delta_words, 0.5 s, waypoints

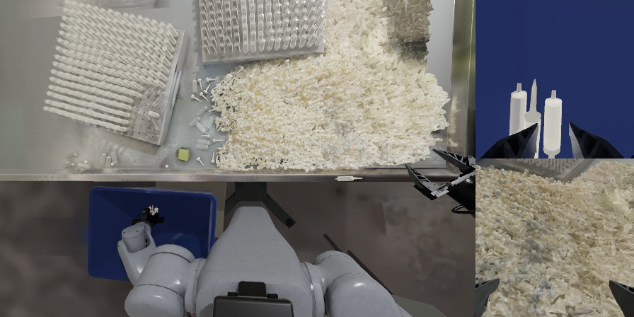R 498 513 -28, -41 59 69, 85 -2 52, 82. L -517 839 -349, -28 96 4, 96 27 3, 24. Camera 713, -7 100 -5, 100 7 0

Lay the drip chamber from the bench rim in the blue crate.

L right 58 up 130 away 99 tipaway 32 cw 4 tipright 10 open 16
